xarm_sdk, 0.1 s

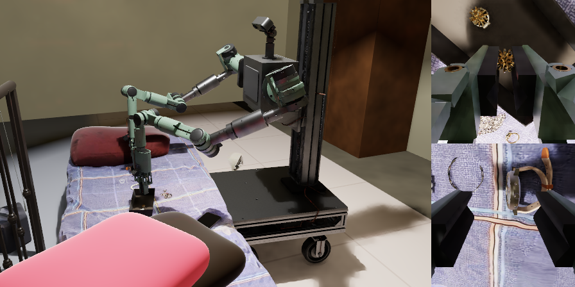R 686 -212 121, 4 16 -99, 14 -98 -15, 45. L 652 104 75, 0 0 -100, 61 -79 0, 9. Base. Camera 670 1672 858, -20 -92 -34, -98 22 0
right.set_servo_cartesian([686.4, -211.5, 120.9, -171.1, -3.4, 7.6])
right.set_gripper_position(502)
left.set_servo_cartesian([651.7, 103.5, 75.2, -179.9, 0.1, 37.5])
left.set_gripper_position(104)
base.move(0.0, 0.0, 0.0)

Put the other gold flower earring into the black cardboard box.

right.set_servo_cartesian([686.3, -211.3, 120.8, -171.0, -3.3, 7.7])
right.set_gripper_position(521)
left.set_servo_cartesian([653.3, 102.5, 76.2, -179.8, 0.1, 38.0])
left.set_gripper_position(71)
